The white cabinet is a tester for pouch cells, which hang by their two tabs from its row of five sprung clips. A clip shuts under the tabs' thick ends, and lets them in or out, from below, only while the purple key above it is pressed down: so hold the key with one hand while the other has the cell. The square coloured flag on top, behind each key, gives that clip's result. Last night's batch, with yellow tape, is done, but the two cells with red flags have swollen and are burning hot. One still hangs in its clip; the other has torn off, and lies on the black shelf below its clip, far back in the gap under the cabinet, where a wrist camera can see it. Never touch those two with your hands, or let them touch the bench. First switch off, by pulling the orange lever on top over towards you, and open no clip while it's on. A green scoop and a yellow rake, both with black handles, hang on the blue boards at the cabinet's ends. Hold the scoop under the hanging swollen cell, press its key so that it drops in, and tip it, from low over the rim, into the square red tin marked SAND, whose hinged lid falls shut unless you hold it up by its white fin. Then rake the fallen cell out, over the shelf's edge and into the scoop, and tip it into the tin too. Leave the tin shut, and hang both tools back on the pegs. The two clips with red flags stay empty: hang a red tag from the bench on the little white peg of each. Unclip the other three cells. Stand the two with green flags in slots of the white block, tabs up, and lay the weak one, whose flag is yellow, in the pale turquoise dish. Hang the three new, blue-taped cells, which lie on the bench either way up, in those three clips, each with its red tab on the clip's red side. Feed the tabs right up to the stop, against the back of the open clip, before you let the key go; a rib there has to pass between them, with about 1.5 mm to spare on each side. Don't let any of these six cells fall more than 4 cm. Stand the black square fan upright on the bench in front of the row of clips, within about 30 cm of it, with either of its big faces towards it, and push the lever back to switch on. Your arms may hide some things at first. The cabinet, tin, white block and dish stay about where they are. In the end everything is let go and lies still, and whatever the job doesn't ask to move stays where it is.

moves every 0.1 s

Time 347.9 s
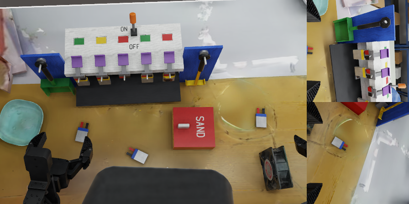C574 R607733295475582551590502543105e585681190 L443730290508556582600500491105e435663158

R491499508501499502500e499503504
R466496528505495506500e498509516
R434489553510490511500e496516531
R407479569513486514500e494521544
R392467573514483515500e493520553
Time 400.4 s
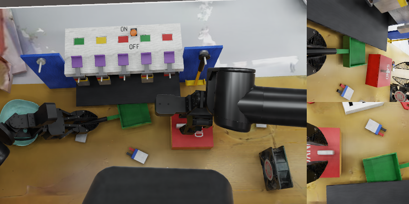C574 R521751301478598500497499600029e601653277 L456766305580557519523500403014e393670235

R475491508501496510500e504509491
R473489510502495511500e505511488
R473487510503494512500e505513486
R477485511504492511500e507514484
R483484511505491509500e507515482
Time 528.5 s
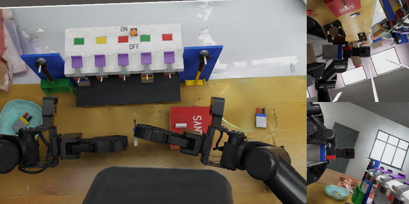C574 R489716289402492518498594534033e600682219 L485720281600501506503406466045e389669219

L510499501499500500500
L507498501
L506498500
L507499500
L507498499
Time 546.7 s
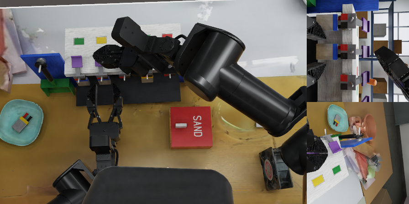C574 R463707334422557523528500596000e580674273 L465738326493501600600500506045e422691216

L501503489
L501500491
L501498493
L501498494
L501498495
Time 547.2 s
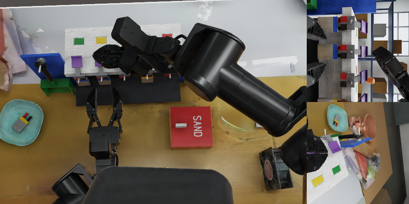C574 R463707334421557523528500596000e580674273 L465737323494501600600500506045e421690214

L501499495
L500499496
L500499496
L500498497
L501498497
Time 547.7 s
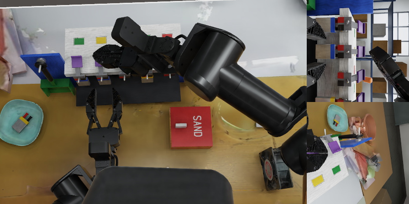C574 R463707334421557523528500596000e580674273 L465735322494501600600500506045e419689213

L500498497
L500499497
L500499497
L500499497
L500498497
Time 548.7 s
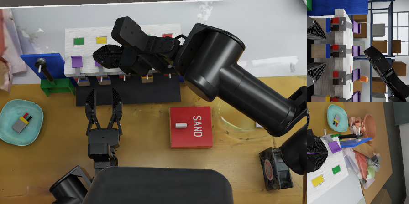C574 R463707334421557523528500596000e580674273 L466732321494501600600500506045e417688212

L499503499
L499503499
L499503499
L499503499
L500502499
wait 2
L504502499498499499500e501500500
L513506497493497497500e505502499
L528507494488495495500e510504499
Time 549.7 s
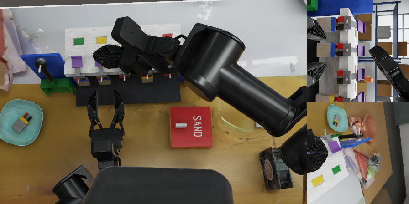C574 R463707334421557523528500596000e580674273 L468735320490509599599500510045e418689212

L541505489485495494500e514505499
L547502485484497494500e515505499
L543498484487499495500e512504500
L529496488492500496500e508503500
L513497495497500498500e503501500
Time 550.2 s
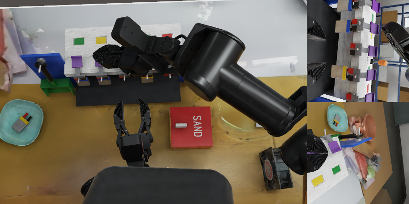C574 R463707334421557523528500596000e580674273 L485736312487531594599496515045e423691211

L503498499
hold
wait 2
L503498504499501500500e500500504
L510496513496502501500e501502513
L517492522494504501500e503503523
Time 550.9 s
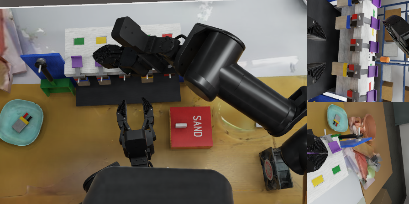C574 R463707334421557523528500596000e580674273 L488736315488536593599498513045e424691214

L524485526494505501500e504503529
L524483523494506501500e504502528
L519486516497505500500e502501520
L507492507e500500509
L502498501
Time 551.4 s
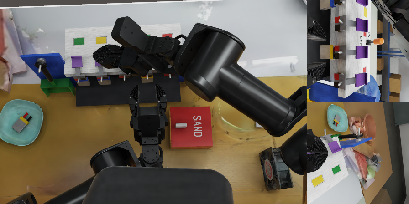C574 R463707334421557523528500596000e580674272 L496731322494542591600500506045e426692223

hold
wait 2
R503499501500503501500e501504495
R514498504499511502500e505514480
R532501505498521503500e509525462
R551504506498527503500e513530447
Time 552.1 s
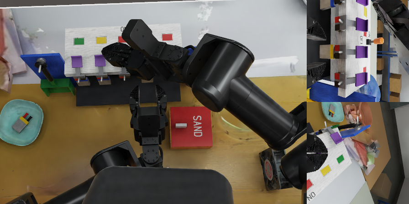C574 R472706337426555540548501588000e581679264 L496731322494542591600500506045e426692223

R567509504498529500500e514527441
R570511503499527497500e513520446
R550509499499517497500e509511463
R522506497499507499500e504504483
R507502499
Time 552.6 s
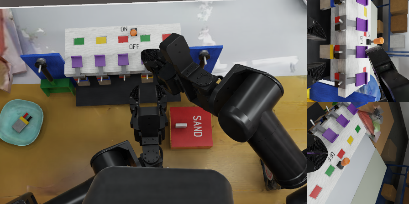C574 R494709337443557559573500569000e585687245 L496731322494542591600500506045e426692223

R501501499
hold
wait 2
L499502505
L499503511
L499504514
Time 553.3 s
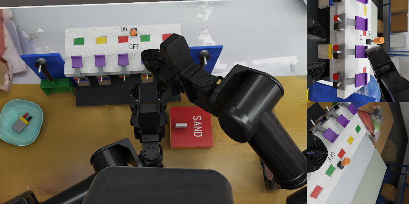C574 R494709337443557560573500569000e585687245 L496732324494542591600500506045e426692225

L499503514
L498503512
L498502511
L498502510
L499502510
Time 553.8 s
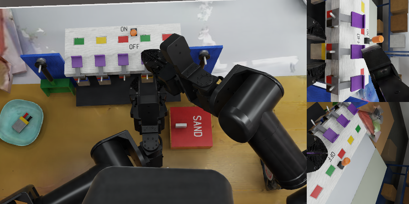C574 R494709337443557560573500569000e585687245 L496733330494542591600500506045e428692227

L499501507
L500500503
R500505500 L500501501499500500460
R500509501 L500501500499500500460
R500512502 L499499501500500500464
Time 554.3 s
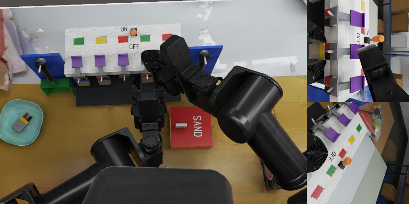C574 R494711338444557560573500569000e586687244 L496733331494543590600500506033e428692228

R500511503 L499499501500500500467
R500511503 L499500501500500500467
R500512503 L500499501501500500467
R500513502 L500499498
R501514502 L500499495e496499502
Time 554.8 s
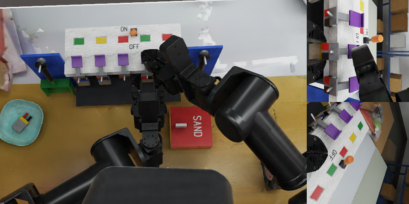C574 R494715340443556560573500569000e586687244 L496733330494542591600500506033e428692228

R501511500 L500500495e496499502
R502508499
R502507498 L500501500
R502507498 L500504500
R502507498 L500509500
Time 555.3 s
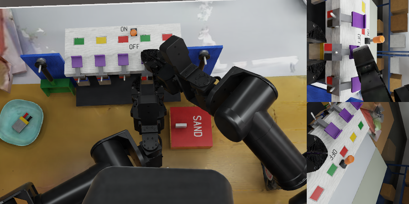C574 R494715340443556560573500569000e586687244 L496734329494542591600500506033e427692228

R502507498 L500512500
R502507498 L501511497
R502506498 L501509494
R501505498 L502506490
R501505498 L502504487
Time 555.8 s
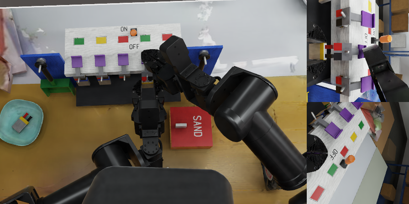C574 R494716340443556560573500569000e586687244 L496738327494542591600500506033e428692227

R501501496 L501501486
R502498495 L502498486
R501498496 L501498491
R501498495 L501495492
R501497495 L500491492
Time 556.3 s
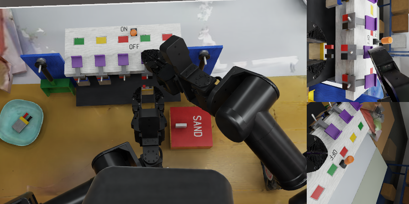C574 R494714339443556560573500569000e586687244 L496736322494542591600500506033e426692224

R501497496 L502492493
R500497496 L501491495
R500495496 L500488495
R500492497 L501486494
R500494498 L502492496
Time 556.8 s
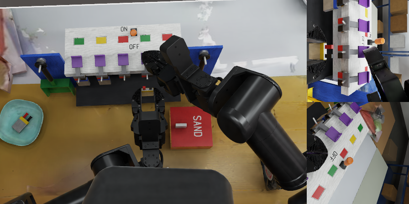C574 R494712337444557559573500569000e586687244 L496731319494542591600500506033e424691223

R499495500 L501498498
R499493501
R499491501
R499490502
R498489503
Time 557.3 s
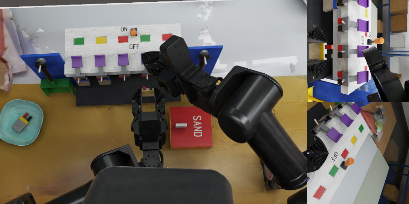C574 R495712337444558559573500569000e585687244 L497730319494542591600500506033e424691223

R498489503
R498488503
R498488503
R498488503 Le503501494
R498489502 Le504501494
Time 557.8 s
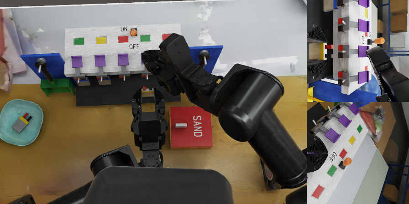C574 R495710337444558559573500569000e585687245 L496731319495542591600500506033e425691222

R499489503
R499490502
R498491503
R498493502
R498493502
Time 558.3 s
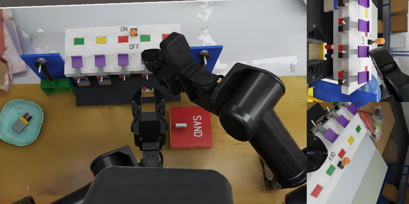C574 R495708337444558559573500569000e584687246 L496731319494542591600500506033e425692222

R498494502
R498494502
R498494502
R498494502
R498494502
R499494502
R500496502
R500498501
hold
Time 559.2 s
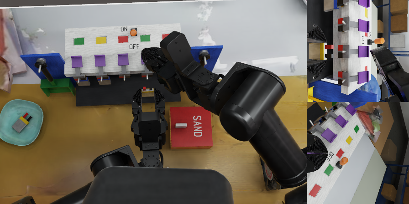C574 R494707337444557559573500569000e584687246 L497731319494542591600500506033e424691221

hold
L500501500e499500500
L501504499501503500490e495499499
L503509498502507500490e489497497
L502515495503511501490e484495496
L503519492503514501490e479493494
L503522487503517501490e476490494
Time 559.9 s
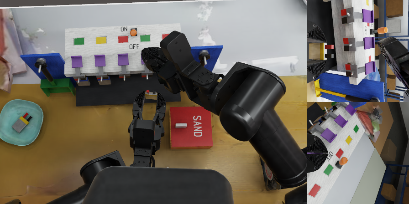C574 R494707337444557560573500569000e584687246 L499735317512537592599499487033e418689220

L503523481504520501490e473488493
L502525473503523502490e471486492
L502527464502526503490e471484492
L500526456502527503490e471482493
L497527448501528503490e472481494
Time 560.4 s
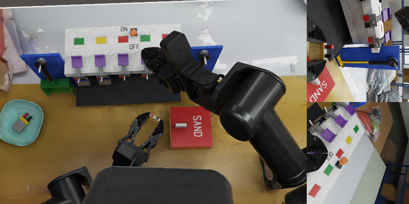C574 R494707337444557560573500569000e584687246 L502746300552532579583503445033e404682217

L495527441499528503490e473480494
L490525436498528503490e475480494
L487522434497527503490e477480495
L482520435496524504490e480481495
L482516440496521503490e483483496
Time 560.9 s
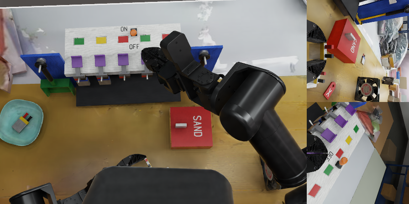C574 R494707337444557560573500569000e584687246 L496756269581537545547503412033e393672215

L482512448496518502490e487486497
L484509461497513502490e490489498
L489506477498507502490e494493499
L495503490499503501490e497497500
L498501497
